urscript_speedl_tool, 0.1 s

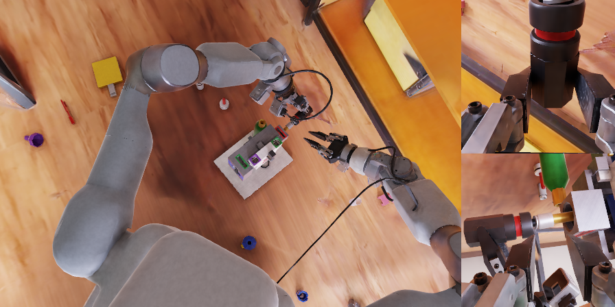R 243 1170 308, -71 49 51, -63 -11 -77, 26. L 239 1201 398, 52 83 -20, -57 51 64, 31. Camera 1427, 0 98 21, 100 0 0

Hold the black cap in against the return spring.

speedl(in_tool([-0.014, -0.016, 0.004, 0.00, 0.00, 0.00]), a=5) # right
rq_move(188) # right
speedl(in_tool([0.039, -0.004, -0.009, -0.02, 0.05, 0.00]), a=5) # left
rq_move(255) # left
